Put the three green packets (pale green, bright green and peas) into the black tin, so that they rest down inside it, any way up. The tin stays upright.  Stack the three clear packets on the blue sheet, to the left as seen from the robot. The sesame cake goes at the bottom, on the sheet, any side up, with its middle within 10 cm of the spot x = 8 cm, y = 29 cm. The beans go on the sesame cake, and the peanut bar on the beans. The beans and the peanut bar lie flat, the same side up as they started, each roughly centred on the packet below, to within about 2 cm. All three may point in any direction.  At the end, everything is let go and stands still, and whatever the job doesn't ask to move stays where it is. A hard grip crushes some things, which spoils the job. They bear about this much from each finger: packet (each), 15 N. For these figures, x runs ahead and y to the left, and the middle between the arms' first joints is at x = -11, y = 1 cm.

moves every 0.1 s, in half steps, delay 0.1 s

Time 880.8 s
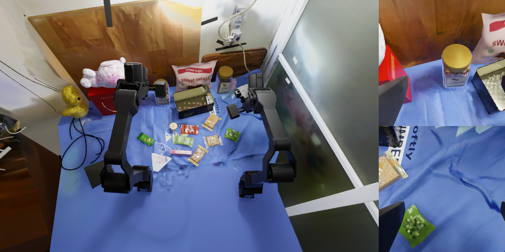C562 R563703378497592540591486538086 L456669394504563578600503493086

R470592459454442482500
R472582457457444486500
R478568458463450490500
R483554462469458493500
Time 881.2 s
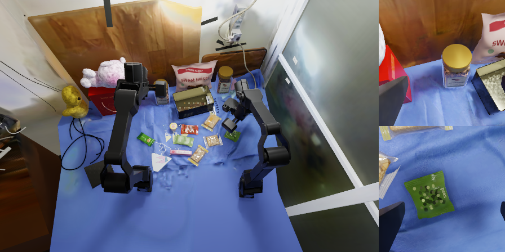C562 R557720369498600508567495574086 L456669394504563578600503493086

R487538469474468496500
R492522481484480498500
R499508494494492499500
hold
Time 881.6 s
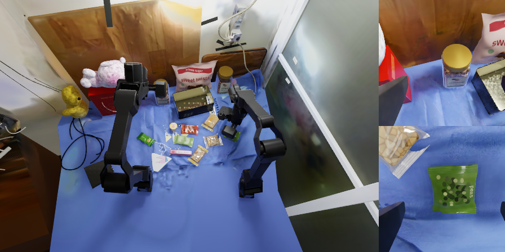C562 R555727363500600492551507586086 L456669394504563578600503493086

hold
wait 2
R504518502
R514554503500496500500
R520580500500492500500
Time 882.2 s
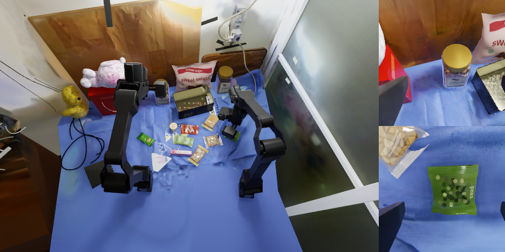C562 R555729363499600492551507586086 L456669394504563578600503493086

R518570498500492500500
R508534499
R502508500
hold
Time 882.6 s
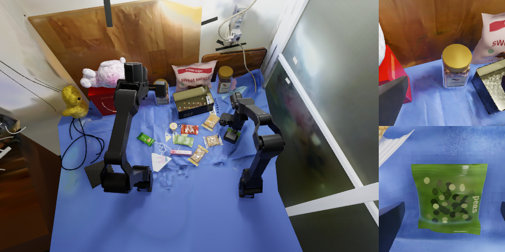C562 R558740363499600493547507588086 L456669394504563578600503493086

hold
hold
hold
R500504500500500500494
R500508500500500500494
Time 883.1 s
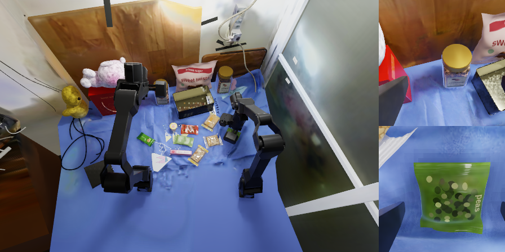C562 R558740362499600492547507588085 L456669394504563578600503493086

R500508502
R500510500
R498508500
R498506500
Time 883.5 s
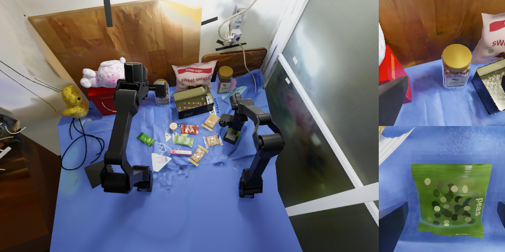C562 R558741363499600492547507588080 L456669394504563578600503493086

R500508500
R500510500
R500510500
R500506500
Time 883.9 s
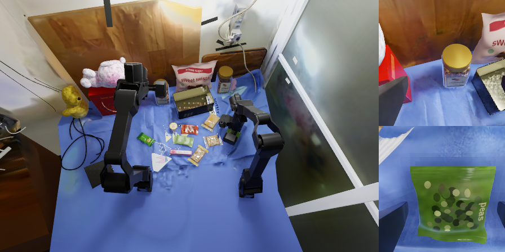C562 R558743363499600492547507588080 L456669394504563578600503493086

R500500500
hold
R500498500
hold
R500500502502500500473
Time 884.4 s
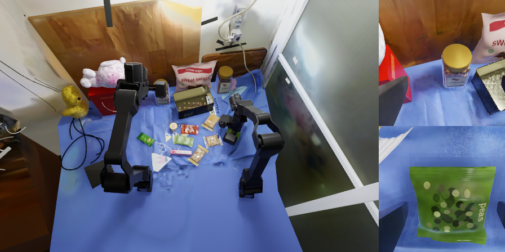C562 R558743363500600492547507588080 L456669394504563578600503493086

R500500500502500500473
R500500500500500500486
hold
hold
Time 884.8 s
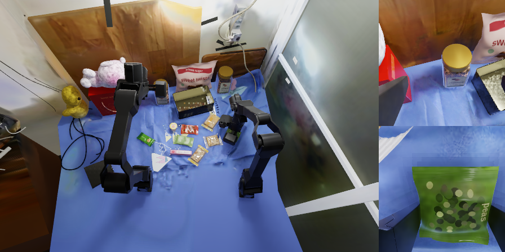C562 R558743363500600493547507588055 L456669394504563578600503493086

hold
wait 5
R500476500
R498450504502502500500
R482422518506514505500
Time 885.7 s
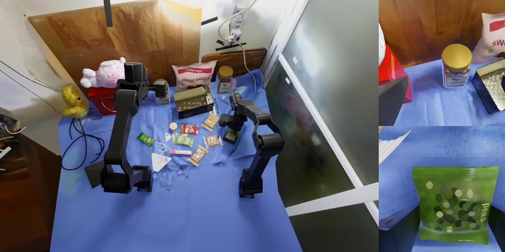C562 R558740363499600493547506588055 L456669394504563578600503493086

R469406531509526509500
R478438524507518507500
R493478507504506502500
hold
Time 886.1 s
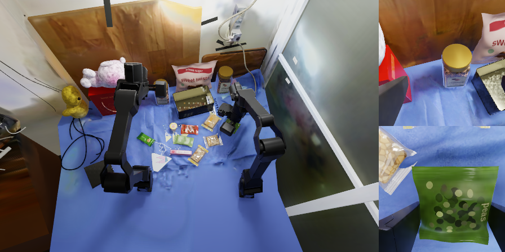C562 R553727367495600498557505582055 L456669394504563578600503493086

hold
hold
hold
R497498506500502500500
R488492523502508500500
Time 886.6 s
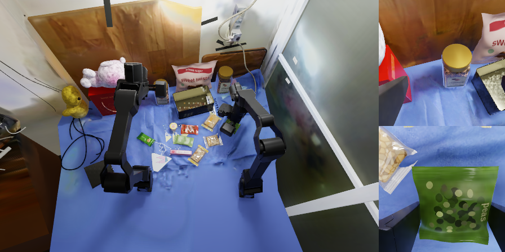C562 R554727367495600498557505582055 L456669394504563578600503493086

R475484548508516503500
R462476567512522503500
R448472580514528505500
R437466591515532507500
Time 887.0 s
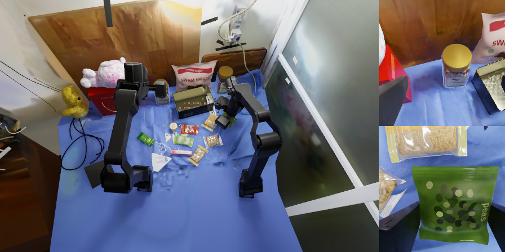C562 R548724378495600504566501575055 L456669394504563578600503493086

R429466592515536509500
R419466591515536511500
R414470584515536513500
R412472576515536515500
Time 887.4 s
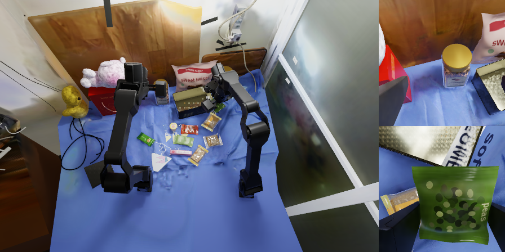C562 R533718397492598516582497557055 L456669394504563578600503493086

R414474564512534517500
R421478553512530517500
R434484540509524515500
R449488527505518513500
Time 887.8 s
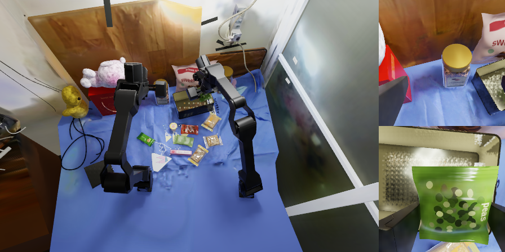C562 R516714409488595528593502537055 L456669394504563578600503493086

R470494517503510508500
R487498507
hold
hold
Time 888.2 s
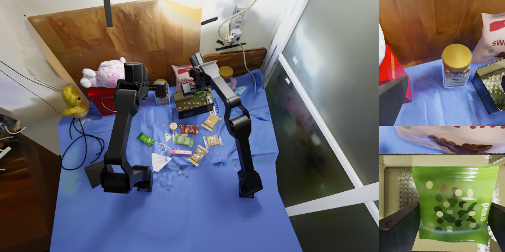C562 R511713413486594531595505530055 L456669394504563578600503493086

hold
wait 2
R496534502492500497500
R494604499477500490500
R493662491463500484500
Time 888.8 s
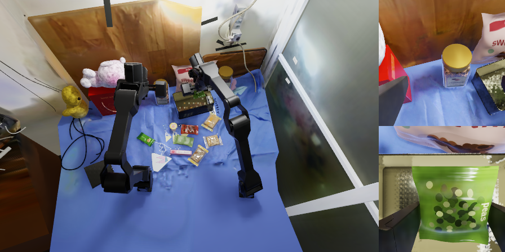C562 R511717413487595528595504530055 L456669394504563578600503493086

R495642485467500485500
R499566490485502493500
R498510500
hold
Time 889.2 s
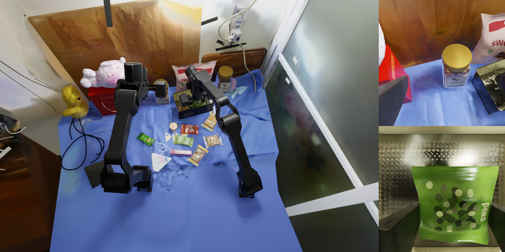C562 R510738410494599511596502529055 L456669394504563578600503493086

hold
hold
hold
R500500500500500500513
R500502498500500500513
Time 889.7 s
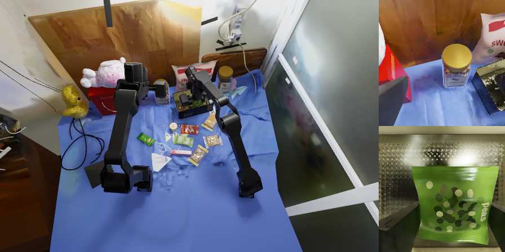C562 R510739410494599511596502529058 L456669394504563578600503493086

R500500500500500500508
hold
hold
hold
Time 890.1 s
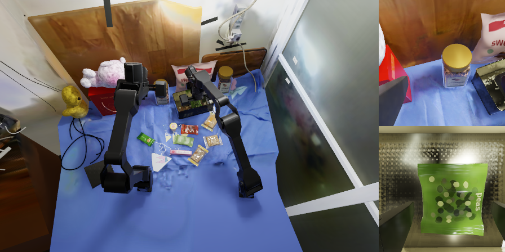C562 R510739410494599511596502529069 L456669394504563578600503493086

hold
R500478500502504500500
R500454500504508500500
R515428493506512501500
R531414487508516499500
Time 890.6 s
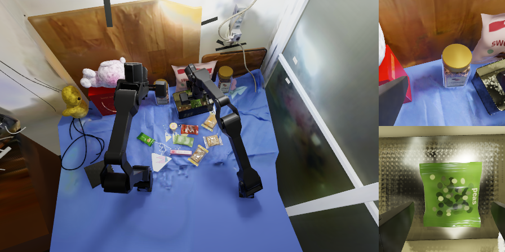C562 R510733410495599513597502526069 L456669394504563578600503493086

R557420475508520499500
R573434467508520499500
R550466477504512498500
R517488492
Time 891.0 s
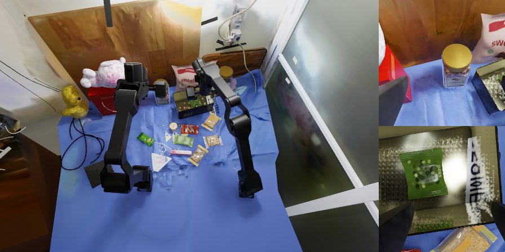C562 R521719406498598518599500514069 L456669394504563578600503493086

hold
hold
hold
hold
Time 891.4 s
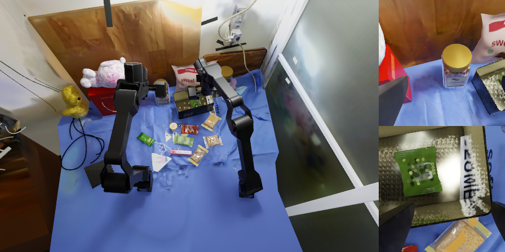C562 R522718405498598519599499514069 L456669394504563578600503493086

hold
R516494502502502502500
R556478505504508502500
R612458505508518503500
R661440493512528503500
R695434472516534503500
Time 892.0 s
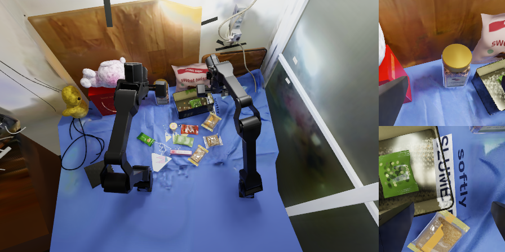C562 R537713405498597522600501505069 L456669394504563578600503493086

R708434443518538504500
R707440415518540500500
R693450392518540498500
R666464377516538496500
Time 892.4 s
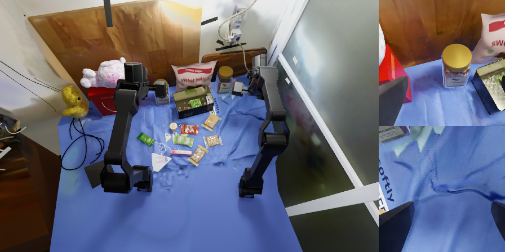C562 R578700393505594534597503478069 L456669394504563578600503493086

R632476376515536493500
R597484389513530493500
R567494412509524495500
R535498445506514497500
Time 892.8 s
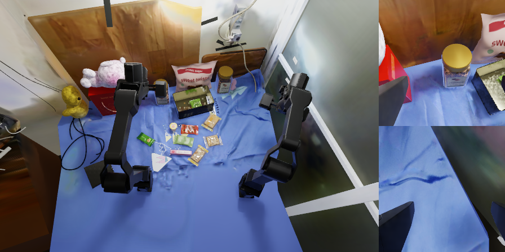C562 R602694370517590540590503456069 L456669394504563578600503493086

R514500477502506498500
R502500496
hold
hold
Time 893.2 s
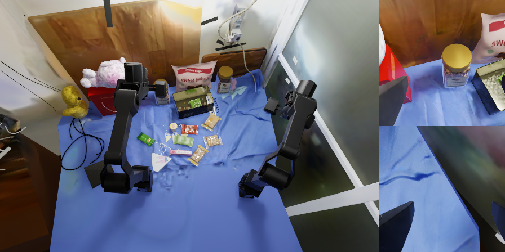C562 R605694365519589541588503452069 L456669394504563578600503493086

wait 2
L498510500496498498500
L490538497487488491500
L480574494474476481500
L471608485460464474500
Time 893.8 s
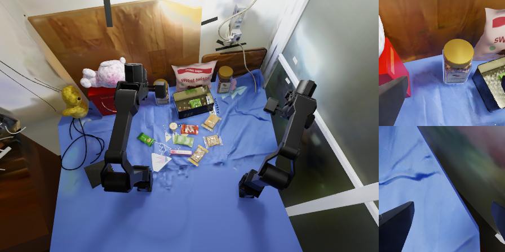C562 R605694365519589541588503452069 L454674393502567574600499498086

L465628471450454471500
L464638456445446469500
L465640442443440468500
L467632429442436472500
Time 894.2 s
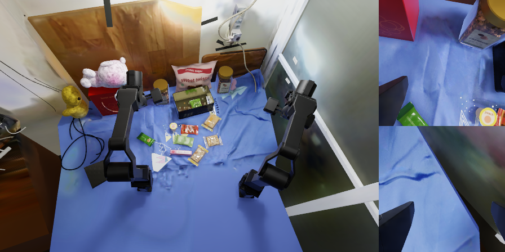C562 R605694365519589541588503452069 L446701385496588547593485535086

L471616421444434477500
L478596418449438483500
L485576426457448488500
L490554441467460493500
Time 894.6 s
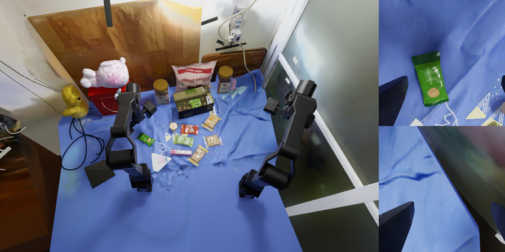C562 R605694365519589541588503452069 L440724368497599510566495575086

L495528463480476496500
L497510486492490497500
hold
hold
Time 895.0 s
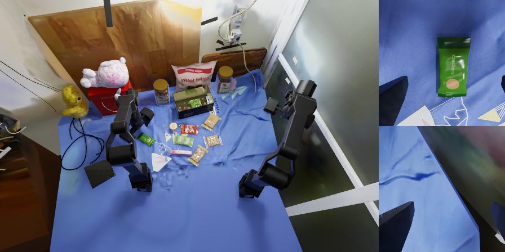C562 R605694365519589541588503452069 L439729360498600497554503584086

hold
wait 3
L506516499
L516552498
L523580490
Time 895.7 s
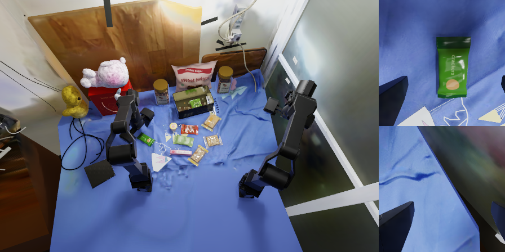C562 R605694365519589541588503452069 L439732360499600497554503584086

L519568490
L511532493
L502506498
hold
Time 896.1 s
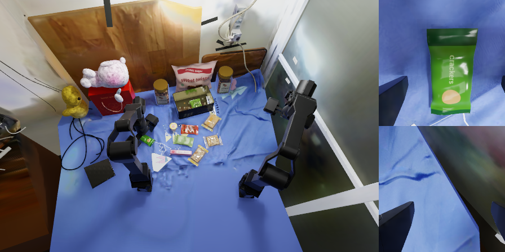C562 R605694365519589541588503452069 L443742359498600498554503584086

hold
hold
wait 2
L500504500500502500475
L500508502500500502475
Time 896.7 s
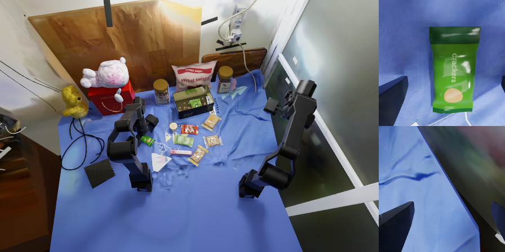C562 R605694365519589541588503452069 L443742358499600497554503584080

L500510502502500502487
L500510500500500500508
L500506500
L500506500
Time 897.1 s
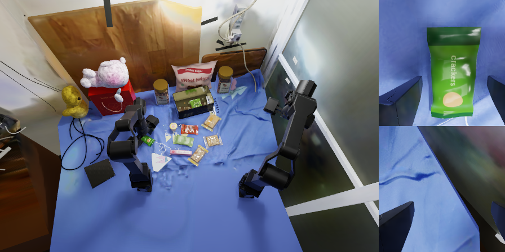C562 R605694365519589541588503452069 L443744358498600497555503584059

L500508502
L500510500
L500510498
L500508500
